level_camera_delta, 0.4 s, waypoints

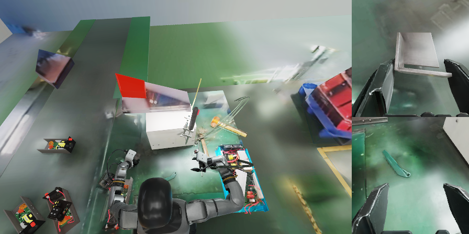R 84 896 354, -80 59 14, 18 1 98, 60. L -304 1028 451, 20 69 69, 93 9 -36, 51. Camera 1074, -2 78 62, 100 2 0

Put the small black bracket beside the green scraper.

R500500500500500500501 L591479453501563498458
